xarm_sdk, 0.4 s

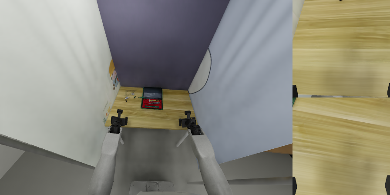R 590 -284 199, 78 -7 -62, 2 -99 14, 89. L 596 300 205, 78 10 -62, 0 -99 -17, 89. Base. Camera 157 61 944, 69 1 -73, 1 -100 0
right.set_servo_cartesian([589.7, -284.3, 199.4, 167.4, -50.6, 10.8])
right.set_gripper_position(841)
left.set_servo_cartesian([595.7, 299.7, 205.2, -164.5, -50.3, -12.2])
left.set_gripper_position(842)
base.move(0.0, 0.0, 0.0)

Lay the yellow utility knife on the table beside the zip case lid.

right.set_servo_cartesian([589.8, -284.4, 199.3, 167.4, -50.6, 10.9])
right.set_gripper_position(846)
left.set_servo_cartesian([595.7, 299.7, 205.1, -164.5, -50.3, -12.2])
base.move(14.2, -1.1, 0.0)
